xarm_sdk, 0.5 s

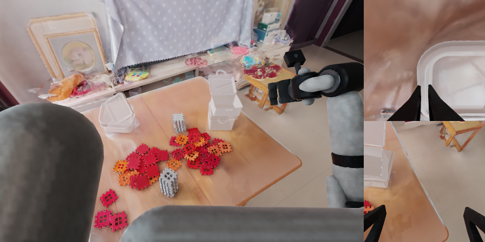R 546 -271 318, 73 -13 -68, 2 -98 21, 89. L 297 534 17, -1 0 -100, -99 -11 1, 8. Base. Camera 63 61 681, 69 1 -72, 2 -100 0
right.set_servo_cartesian([545.6, -270.5, 318.4, 162.6, -44.9, 14.0])
right.set_gripper_position(843)
left.set_servo_cartesian([297.4, 534.0, 16.5, 179.6, 0.0, -83.7])
left.set_gripper_position(77)
base.move(0.0, 0.0, 0.0)

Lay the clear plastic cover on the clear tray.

right.set_servo_cartesian([545.5, -270.3, 318.2, 162.6, -44.9, 14.0])
left.set_servo_cartesian([297.4, 539.0, 40.4, 169.9, -0.1, -83.4])
left.set_gripper_position(0)
